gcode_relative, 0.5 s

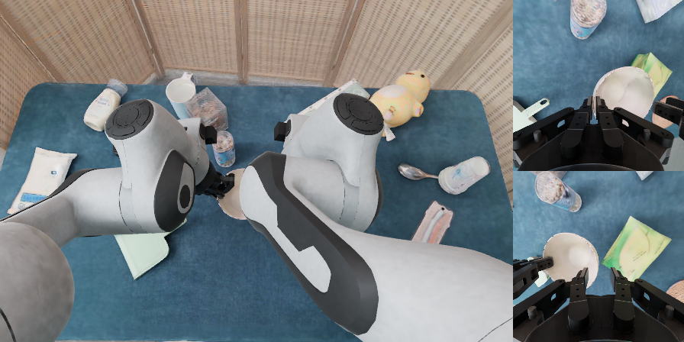R 462 -40 179, -2 25 -97, 4 -97 -26, 35. L 460 86 154, 2 -25 -97, 6 -97 25, 5. Camera 246 -8 838, 37 1 -93, 7 -100 1

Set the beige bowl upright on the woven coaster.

T1 G91 G1 X0.2 Y2.8 Z-11.2 A-0.1 B-0.1 C0.0 S31.0
T2 G91 G1 X0.0 Y0.0 Z0.0 A0.0 B0.0 C0.0 S0.1
